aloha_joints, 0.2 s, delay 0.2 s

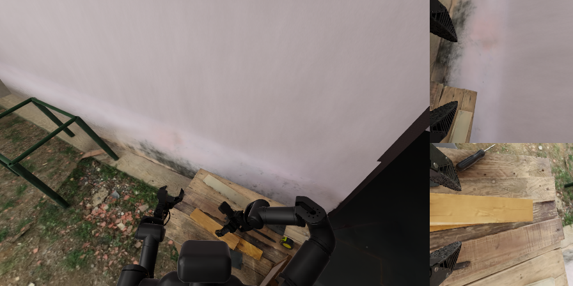R joints -111 -44 134 -121 -102 22 -14, 387 -59 83, 23 45 -86, 84 -54 -7, 85. L joints -2 10 2 -119 8 42 -5, 594 237 154, 95 -11 -28, -12 -99 -1, 95. Camera -63 -33 1232, 70 2 -71, 5 -100 2
[-0.027, 0.168, 0.031, -2.083, 0.146, 0.734, -0.082, 1.00, -1.937, -0.765, 2.334, -2.116, -1.782, 0.390, -0.238, 0.90]

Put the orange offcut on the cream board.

[-0.027, 0.168, 0.031, -2.083, 0.146, 0.734, -0.082, 1.00, -1.856, -0.718, 2.337, -2.091, -1.759, 0.342, -0.275, 0.89]
